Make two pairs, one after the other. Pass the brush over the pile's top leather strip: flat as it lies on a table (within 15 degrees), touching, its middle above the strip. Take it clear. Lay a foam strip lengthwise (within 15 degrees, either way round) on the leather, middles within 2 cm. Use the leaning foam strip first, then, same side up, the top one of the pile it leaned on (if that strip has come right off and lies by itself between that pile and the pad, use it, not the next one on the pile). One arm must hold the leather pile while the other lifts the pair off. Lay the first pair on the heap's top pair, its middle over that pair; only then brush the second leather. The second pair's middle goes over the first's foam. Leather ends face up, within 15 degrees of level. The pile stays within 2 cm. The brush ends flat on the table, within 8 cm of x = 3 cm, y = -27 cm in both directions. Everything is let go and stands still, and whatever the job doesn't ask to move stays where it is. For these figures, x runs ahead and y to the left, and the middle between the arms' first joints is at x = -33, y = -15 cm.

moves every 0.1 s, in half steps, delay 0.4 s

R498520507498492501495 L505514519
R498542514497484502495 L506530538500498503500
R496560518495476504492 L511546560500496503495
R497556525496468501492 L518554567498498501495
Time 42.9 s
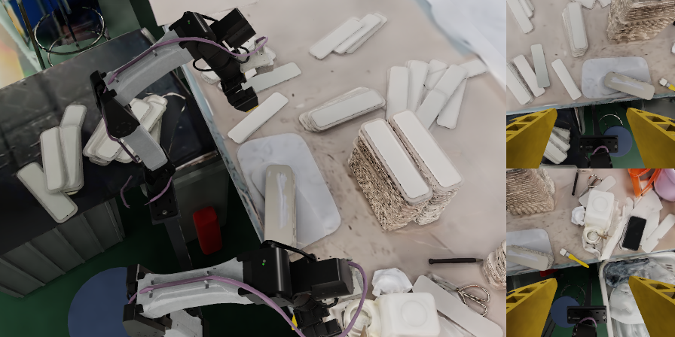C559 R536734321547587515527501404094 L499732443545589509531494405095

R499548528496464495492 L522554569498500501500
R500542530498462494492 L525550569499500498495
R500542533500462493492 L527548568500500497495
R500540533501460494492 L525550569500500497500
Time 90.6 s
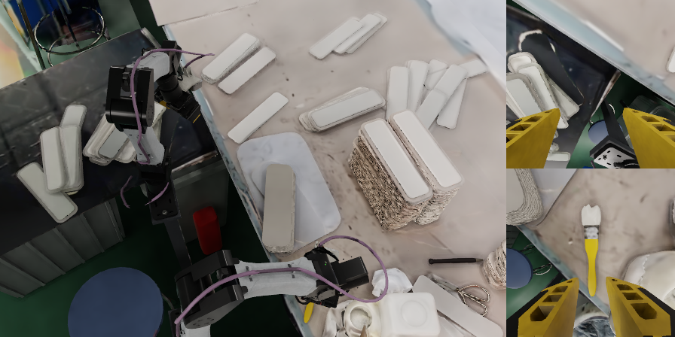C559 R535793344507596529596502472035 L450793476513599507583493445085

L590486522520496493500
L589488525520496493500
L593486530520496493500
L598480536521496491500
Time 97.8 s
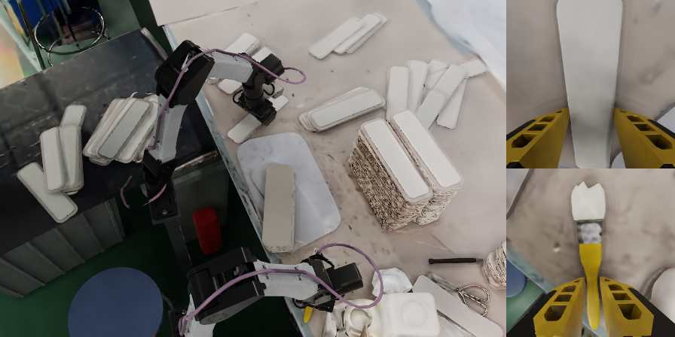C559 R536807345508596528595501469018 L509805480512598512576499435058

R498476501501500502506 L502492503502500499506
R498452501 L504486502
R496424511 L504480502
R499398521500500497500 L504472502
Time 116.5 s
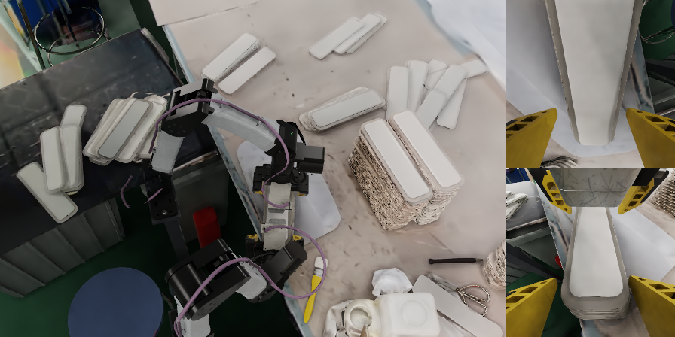C559 R511801382507551586600494496094 L515796410499600499400499502093

R512498503498504497495 L496520501
R511498504499502498495 L494520499
R511498504499502498495 L493518500
R507500502499502498495 L493512500
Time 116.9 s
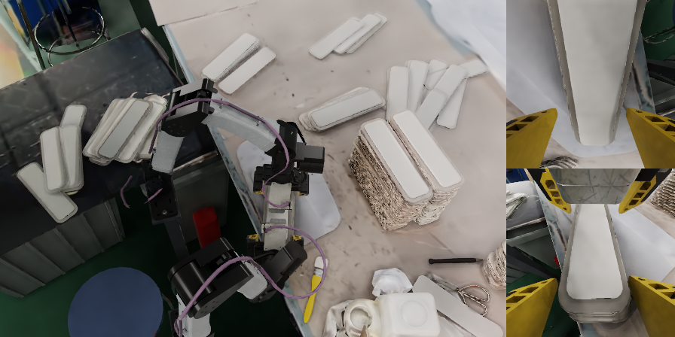C559 R512802382507551586600494495091 L516796410499600499400499502093

R506500501499502498495 L493508500
R504500499499502498495 L496504501
R504500499500502500495
R504500499500502500495
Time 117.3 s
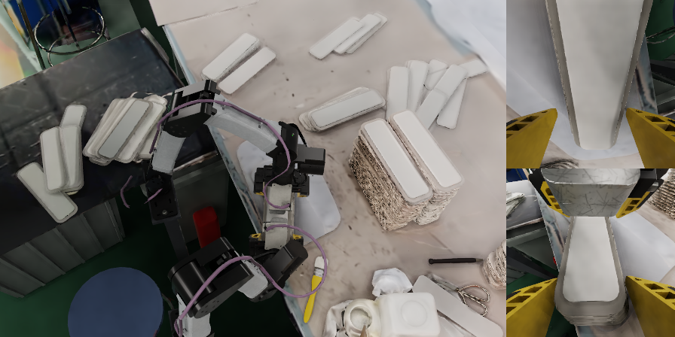C559 R512801383508551586600493495085 L516798410498600499400498502093

R504500499500502500495
R504506499500502500509
R504512499
R504510499
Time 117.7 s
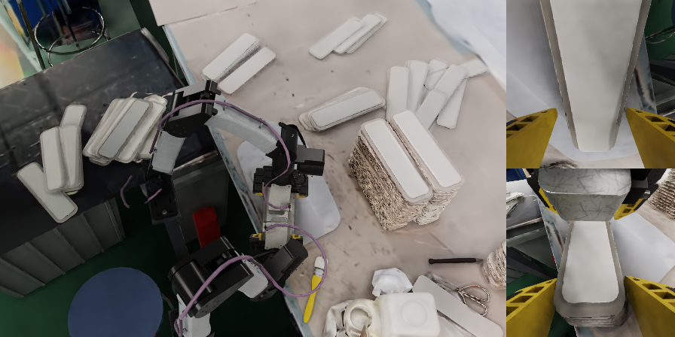C559 R513801383508551585600493495082 L515798410498600499400498502093

R502510496
R499512496
R499510496
R499510496
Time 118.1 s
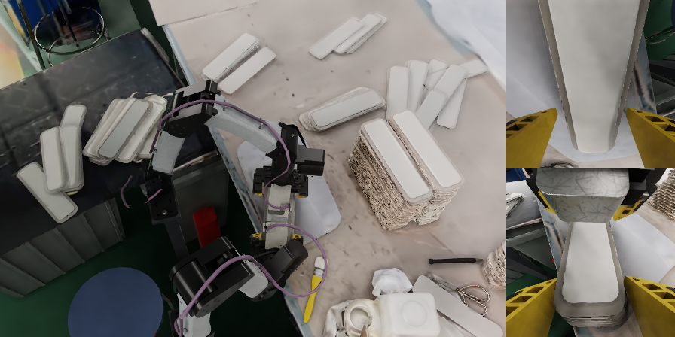C559 R513801383508551586600492495082 L515799409497600499400497502093

R498510494
R498510494
R498510494
R496510495
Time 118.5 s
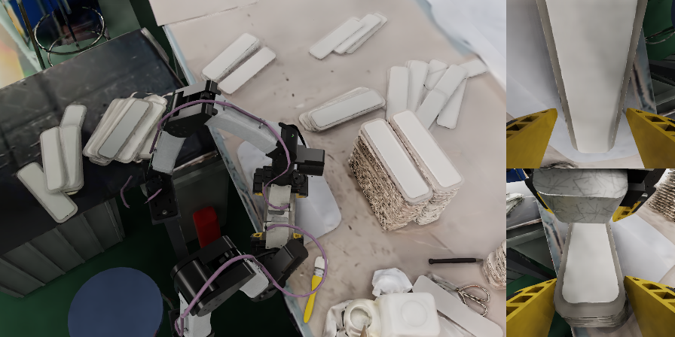C559 R513802383509550586600492495082 L515799409497600499400497502093

R496510495
R495508494
R495508494
R495508494
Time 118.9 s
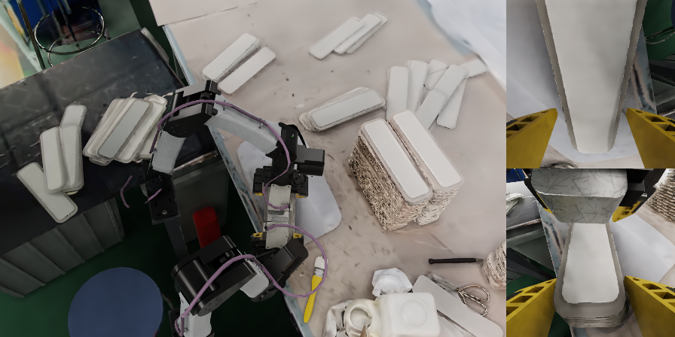C559 R513802384509550586600492495082 L515799409497600499400497502093

R495508494 L500500500500500500495
R495508494 L500500500500500500495
R495508494 L500500500500500500494
R494508495 L500500500500500500494
R494508495 L500500500500500500494
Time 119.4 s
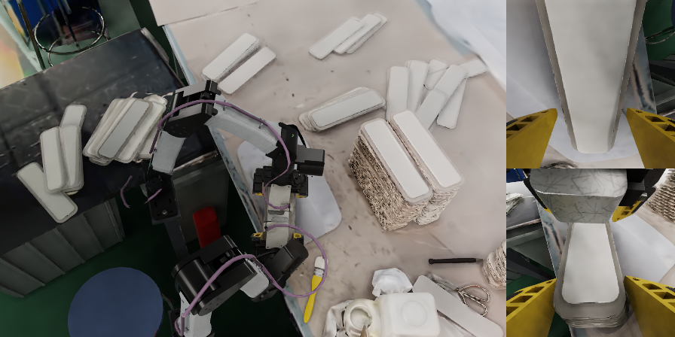C559 R513802384509550586600492495082 L515799409497600499400497502093

R494508495 L500500500500500500494
R495508494 L500500500500500500494
R495506496 L500500500500500500494
R496506498 L500500500500500500494
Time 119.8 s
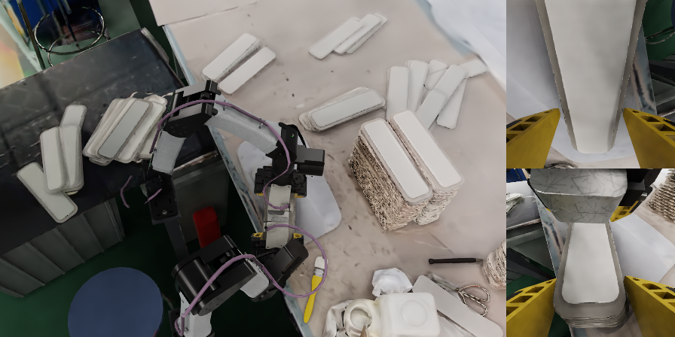C559 R513802384509550586599492495082 L515799409497600499400497502084

R496504498 L500500500500500500494
R498504497 L500500500500500500494
R498504497 L500500500500500500495
R498504497 L500500500500500500495
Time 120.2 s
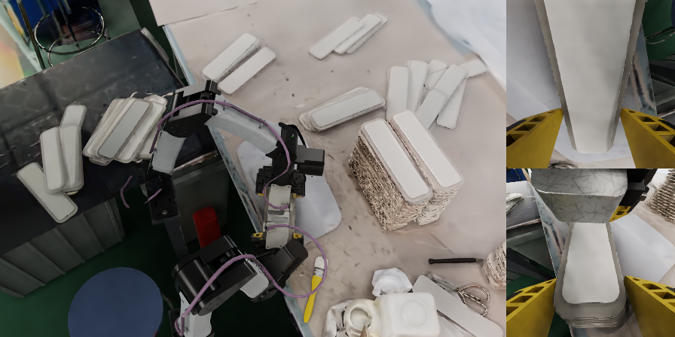C559 R513802384509550586599491495082 L515799409497600499400497502077

R498504497 L502496499500500497507
R498504497 L502492499
R496504498 L501482502
R496504498 L501474504
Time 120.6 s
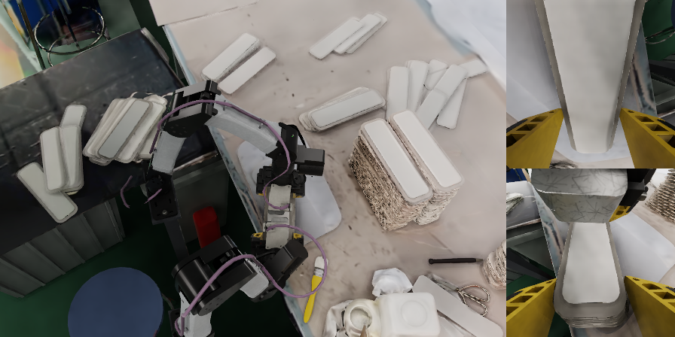C559 R513802384509550586599491495082 L515799409497600499400497502075

R496504498 L502470519
R498504497 L503466530
R498504497 L503466530
R498504497 L504468535
R496504498 L506468531
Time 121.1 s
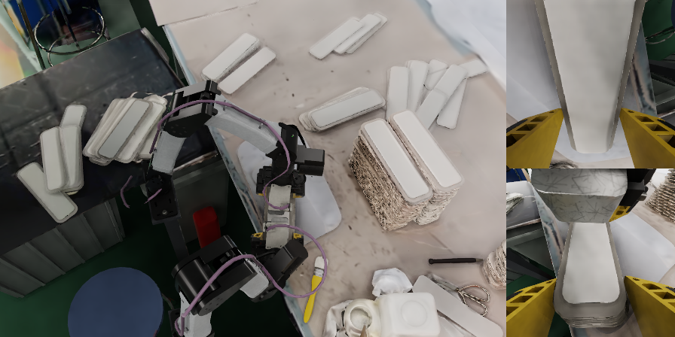C559 R513802384509550586599491494082 L515799409497600499400497502075

R496504498 L509466528
R496504498 L511466527
R498504497 L513466517501502494500
R498504497 L515468516501502492500
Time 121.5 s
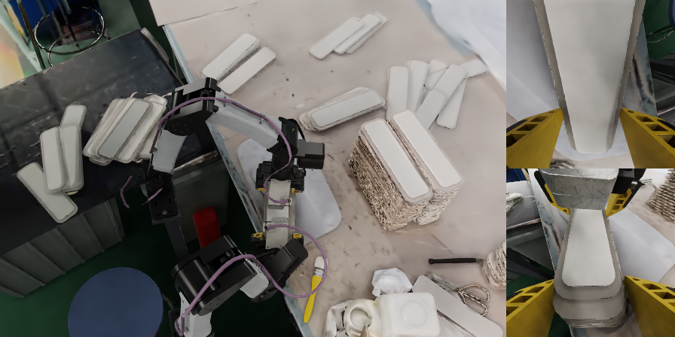C559 R513802384509550586599491494082 L515798414496600498400496502075

R498504497 L515468516501500492500
R496504498 L511472522501500494500
R496504498 L513472523501500494500
R496504498 L512472516501500494500
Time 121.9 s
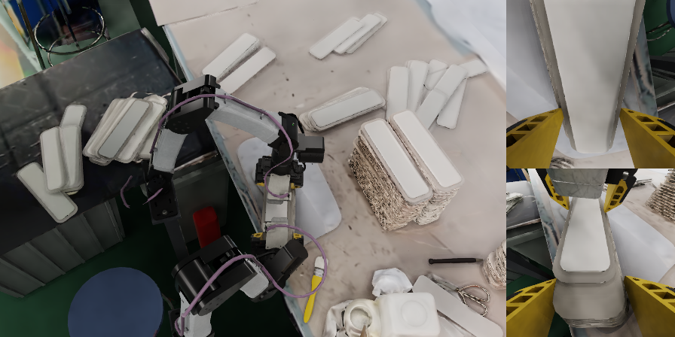C559 R513802384509550586599491494082 L514798417494600498400494502075

R496504498 L512474509502500493500
R496504498 L511476504501500494500
R496504498 L511476504501500494500
R498504497 L511476504501500494500
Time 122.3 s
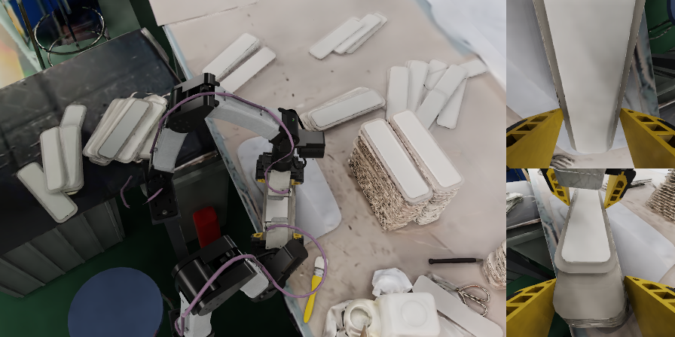C559 R513802384509550586599491494082 L515797419495600498400495502075

R498504497 L512478503502500493500
R498504497 L510480503501500494500
R497504500 L505484504
R496504498 L502486503
R496504498 L502490503
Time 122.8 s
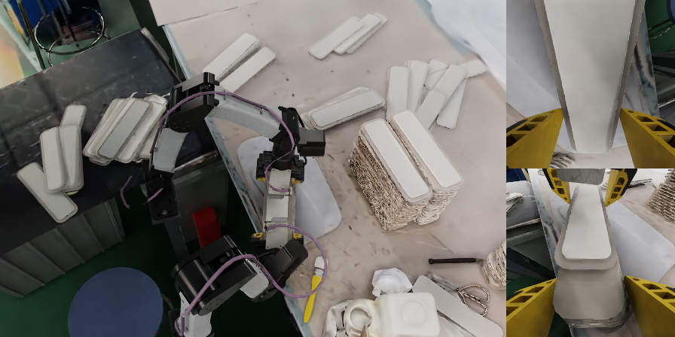C559 R513802384509550586599491494082 L515796420495600498400495503075

R497504500 L501494502
R497504500
R498504497
R499502498
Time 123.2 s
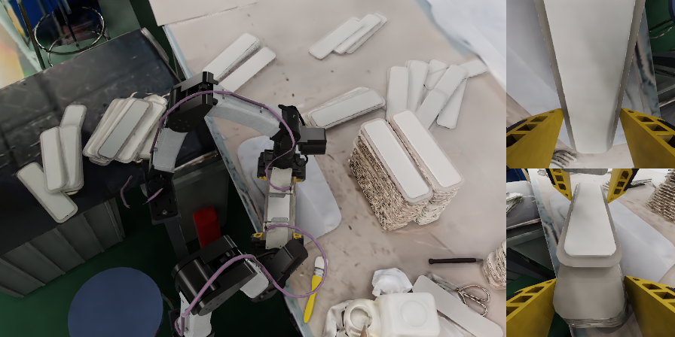C559 R513802384509550586599491494082 L516794420496600498400496503075

R497502500 L502496526
R497504500 L502490552
R496504498 L489488574502488499500
R499502498 L472490579500478500500
R497504500 L465494562501476502500
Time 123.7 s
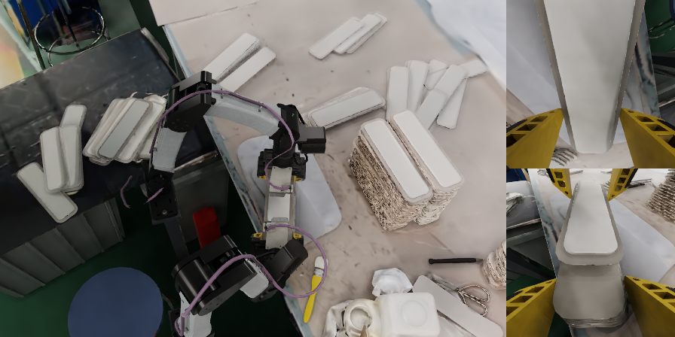C559 R513802383509550586599491494082 L516794420497600498400497503075

R499502498 L450500556498470504500
R499500498 L438508555498464507500
R499500498500500500500 L444512542498468507500
R498496501 L443510544496462505500
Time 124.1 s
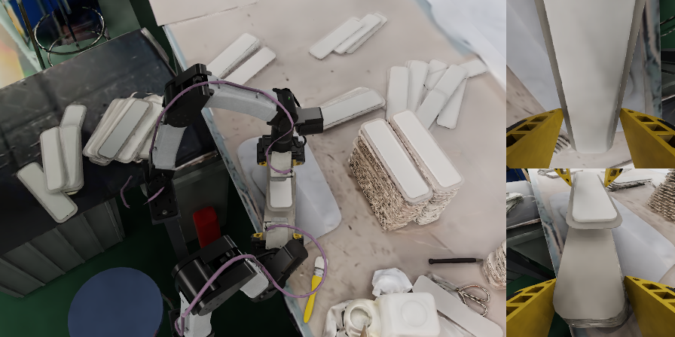C559 R513802383509550586599491494082 L515791432500600498400500494075

R498496501 L440510543496458505500
R500496500 L450510530496466505500
R500494500502500499514 L449510539497460502500
R501494502502500499513 L446510541495458504500
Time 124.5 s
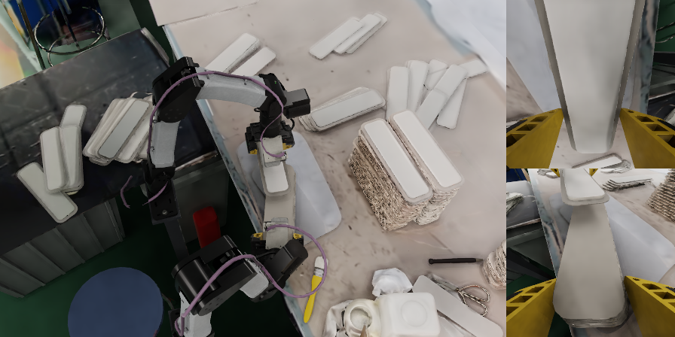C559 R513802383509550586599491494082 L508790441500600498403499477075

R502486506505496496508 L435512547495450504500
R511474514508496491500 L436510554494446502500
R512472516508496491500 L436510549494444502500
R512472516510496490500 L440510546494446502500
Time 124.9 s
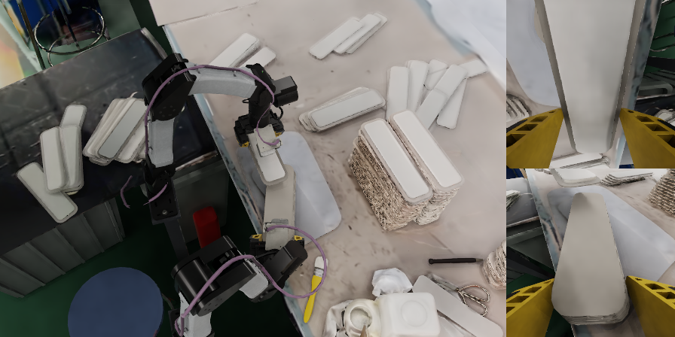C559 R513804382509553585600493493090 L501789448499600498409499459075

R514468515512498489500 L440512543494446502500
R515462516512498486500 L440512543493446500500
R511452514512496486500 L440512541491444502500
R510444513510498487500 L442510542491444502500
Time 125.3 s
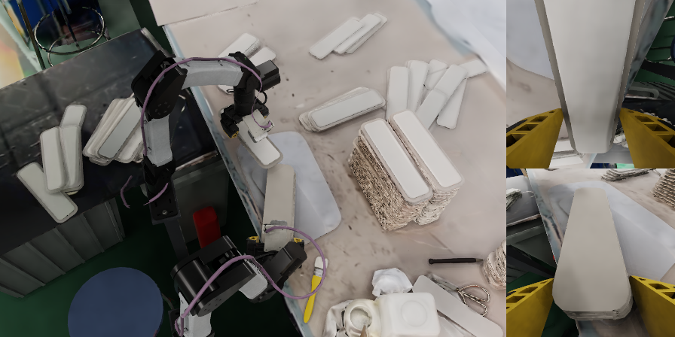C559 R512804382509554584600494493094 L492789457500600498421499439075

R513432513512496486500 L444510538491446502500
R516422518515496483500 L446510541493446500500
R520416520518494481500 L450508543493446500500
R526410521521494479500 L451508548493444500500
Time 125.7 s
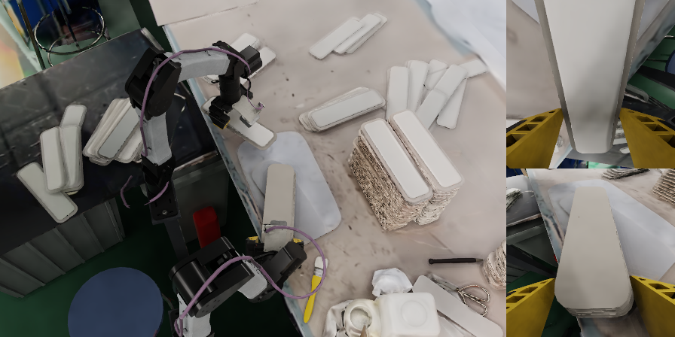C559 R511804381508555583600496493094 L482788467501600498444498417075

R529410505522494476500 L451508548492444499500
R530408490523494475500 L448516544492444499500
R525402473525492473500 L443520534490444500500
R515404463523488475500 L439520529490444500500
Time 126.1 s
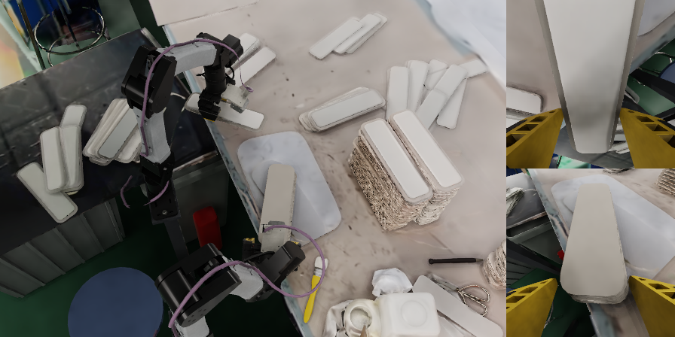C559 R509801379507559581600500492094 L473788475502600497470498405075

R501406459522484476500 L436520521490444500500
R491408459520482477500 L434520515492444499500
R487410467519480475500 L431524505490444497500
R489412473519480475500 L430526493490446497500
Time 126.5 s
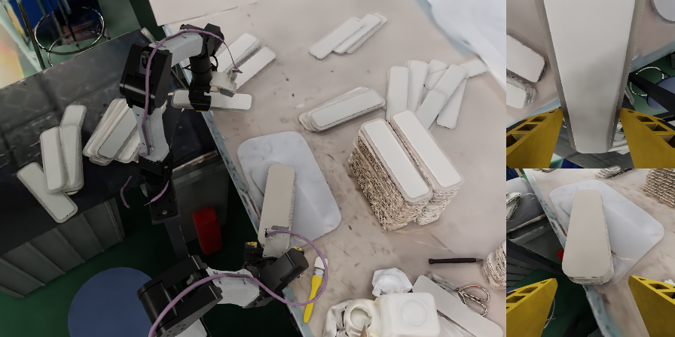C559 R511795372511558581599500487094 L464787483503600498498498400075

R499418486518480474500 L427530483490446497500
R509420496519482473500 L429526479493446498500
R516428508518484471500 L428520482498444497500
R522434516519486468500 L425518484500444497500
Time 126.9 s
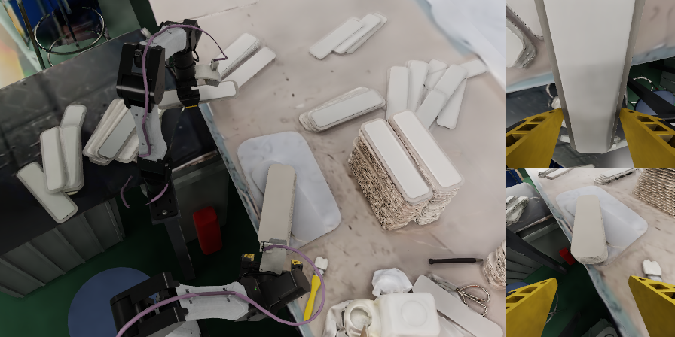C559 R508789361510557581599501487094 L453788487504600497527497404075

R527436522520486467500 L423522485499444498500
R535436523520488464500 L422524484498446497500
R538434524520490464500 L452520489498462497500
R541434524520490464500 L450522488498464497500
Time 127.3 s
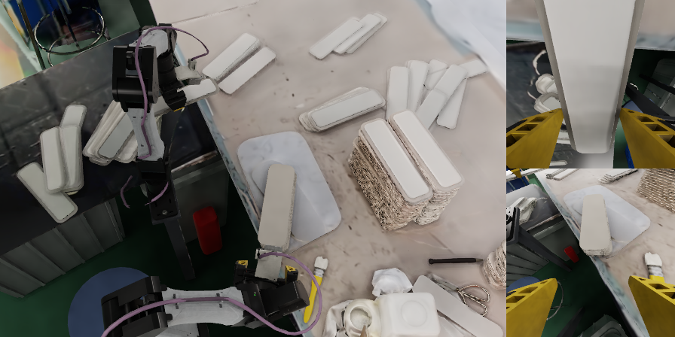C559 R504786357506558581599504489094 L440790485504600495553494415075

R537442522519492465500 L445524487499462498500
R531458517515494473500 L455524487498468497500
R521476511508496481500 L445532487498464497500
R515486506504498489500 L443540488498462497500
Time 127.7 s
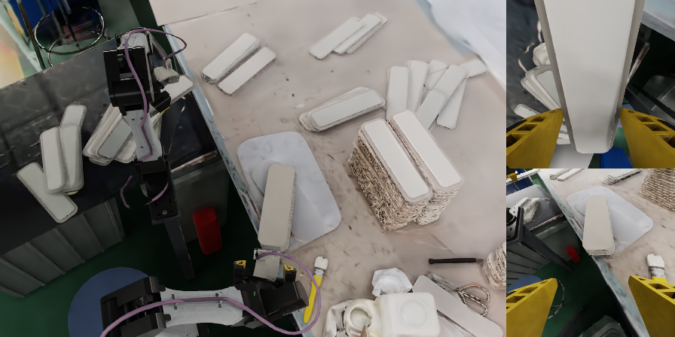C559 R504784357506556583600503491094 L428791483505600496573494432075

R512492503502500493500 L450542488496466498500
R506498501 L446558486495470496500
L447570487495478496500
R502504499 L445578487495480496500
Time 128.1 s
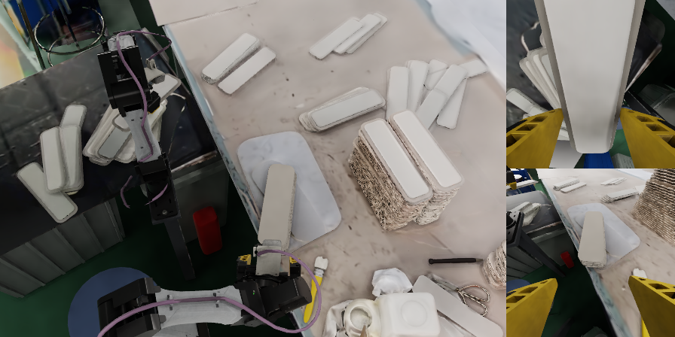C559 R507779359508550586600493494094 L418792482506600499584494446075

R499506498 L446584488496486498500
R499506498 L457582493
R499506498 L466578495
R499506498 L474570495
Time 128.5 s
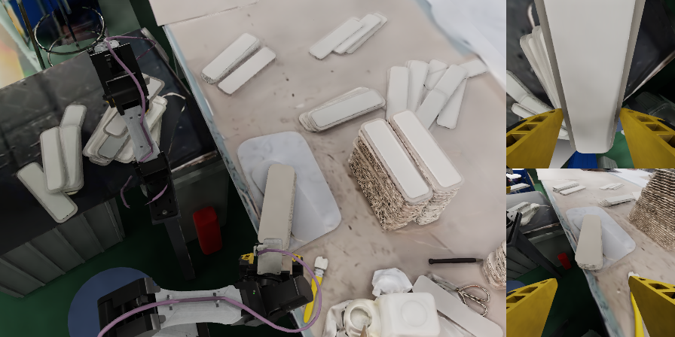C559 R508778359510548587599489495094 L409797481506600499591494460075

R499504498 L479560496
R499504498 L489556496
L497552492
L503552490496504498500
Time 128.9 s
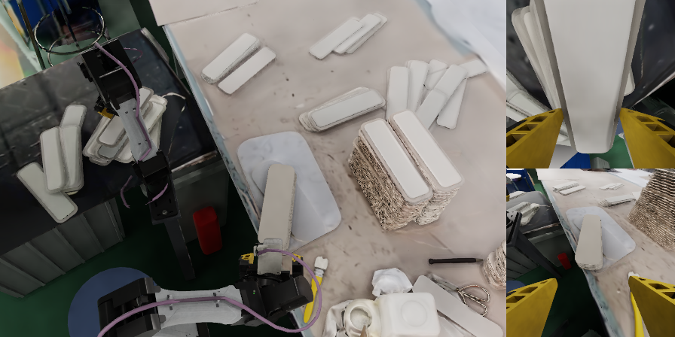C559 R508778359510548587599489495094 L401806480507600499594493465075

L503548488495502496500
L502546489495502496500
L503546488495500496500
L506542488495500496500
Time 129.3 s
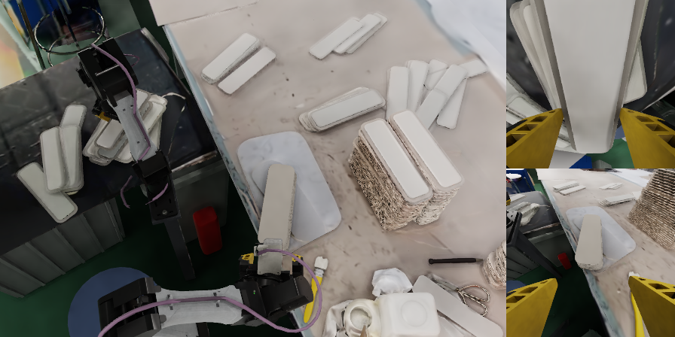C559 R508778359510548587599490495094 L398811481506600500593494464075

L507540487495500496500
L509536488495500496500
L509534486495500496500
L509532486494500495500
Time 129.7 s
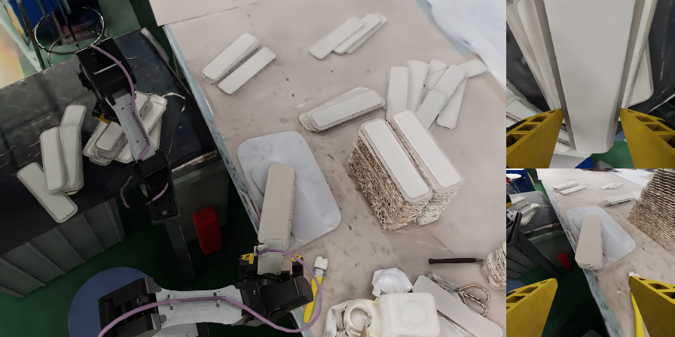C559 R508778359510548587599490495094 L398813481506600500593494464075

L511530484492500496500
L511528484492500496500
L512528486494500495500
L510524487495500496500
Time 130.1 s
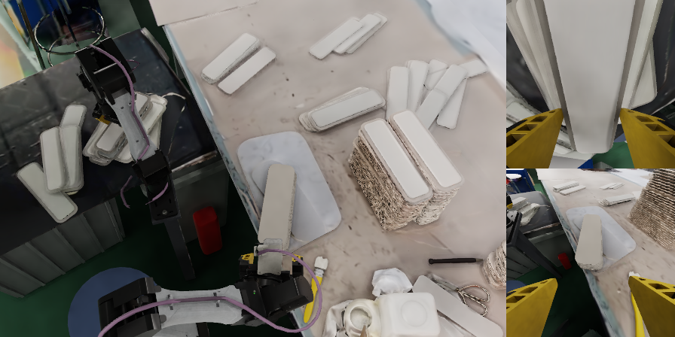C559 R508778359510548587599490495094 L397815481506600501593495464075

L507514492
L502504499
hold
hold
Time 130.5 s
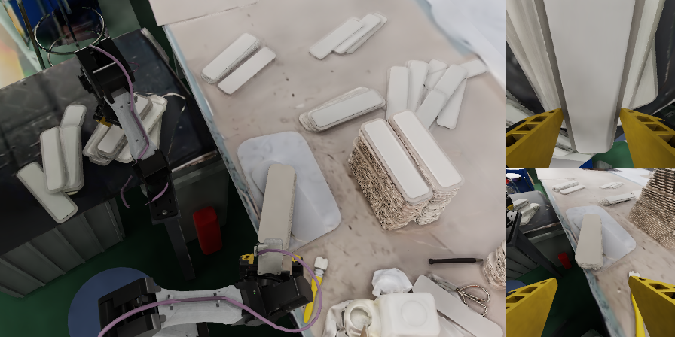C559 R508778359510549587599490495094 L398817480507600499593494464075

hold
hold
L502500499500500500515
L502500499500500500515
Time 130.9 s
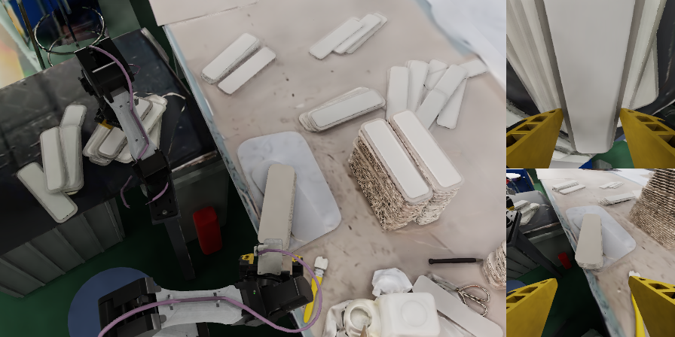C559 R508778359510549587599490494094 L398819479507600498593492464075

L502500499500500500510
hold
hold
hold
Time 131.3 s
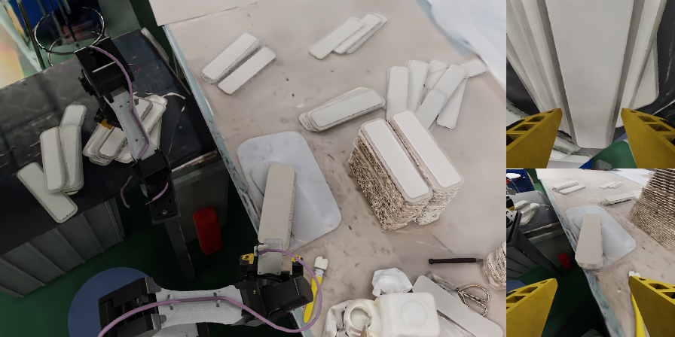C559 R508778359510549587599490494094 L398819479507600498593492464084

L500480500
L500462500
L498428501
L496396505
L494374509
L498368504
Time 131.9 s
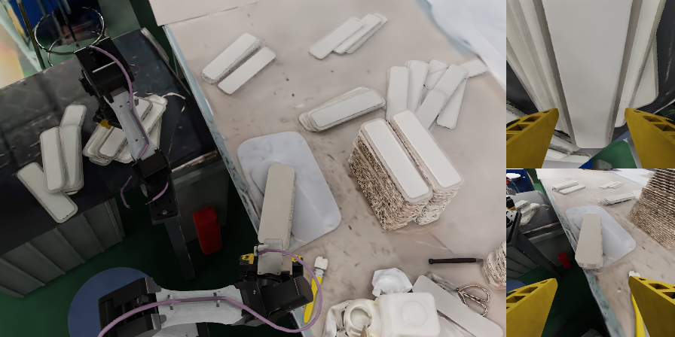C559 R508778359510549587599490494094 L399819479508600497593492464089

L505388494
L507404487495500496500
L509438486494500495500
L507460490
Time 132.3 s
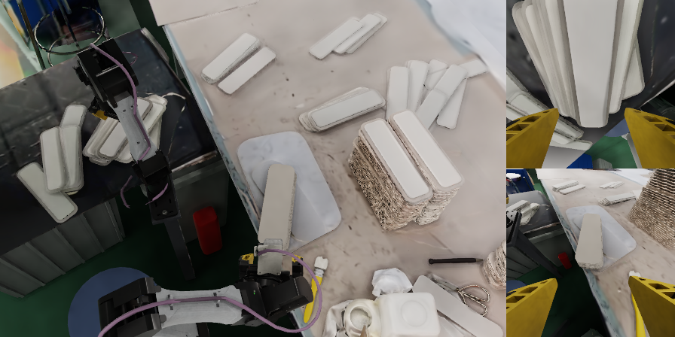C559 R508778359510549587599490494094 L398806480506600500593494464089

L507476492
L502478499
L498478504
L496480505
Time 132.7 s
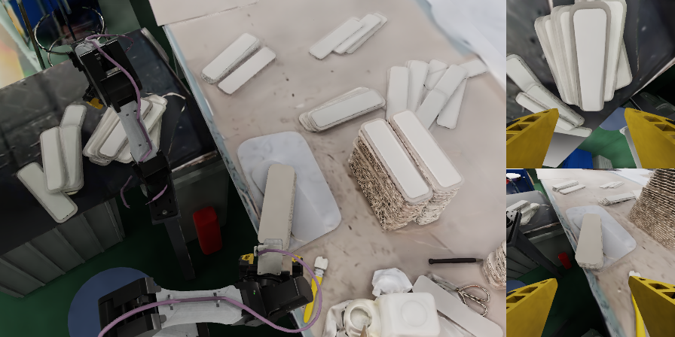C559 R508778359510549587599490494094 L398794480507600499593493464089

L496482505
L498486504
L500492503
L500496503
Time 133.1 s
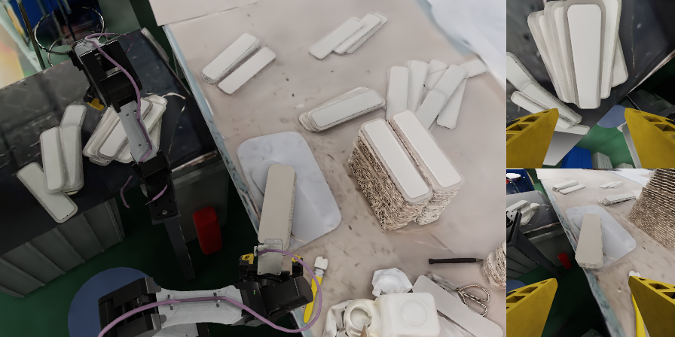C559 R508778359510549587599490494094 L399793479509600496593490464089

hold
hold
R501510522
R501520544499500498500
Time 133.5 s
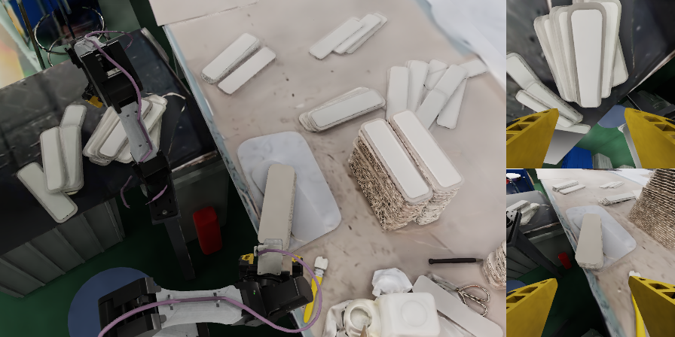C559 R508778359510549587599490494094 L398791479508600497593492464089

R505530569498502497500
R513528580497506492500
R526518573500510490500
R533514576503512488500
R536514580505512486500
